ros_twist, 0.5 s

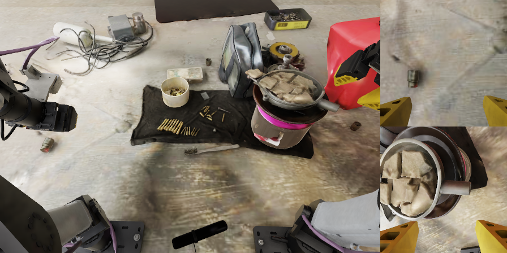R 241 -304 251, 37 23 -90, -45 -80 -39, 55. L 234 366 150, 47 14 -87, 2 -99 -15, 70. Camera -82 3 548, 60 4 -80, 4 -100 -2

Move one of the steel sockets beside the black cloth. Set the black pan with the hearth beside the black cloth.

right_twist: {linear: {x: -0.034, y: -0.015, z: -0.050}, angular: {x: 0.50, y: 0.07, z: -0.49}}
right_gripper: {position: 0.038}
left_twist: {linear: {x: -0.023, y: 0.107, z: -0.082}, angular: {x: -0.15, y: 0.05, z: 0.02}}
left_gripper: {position: 0.061}
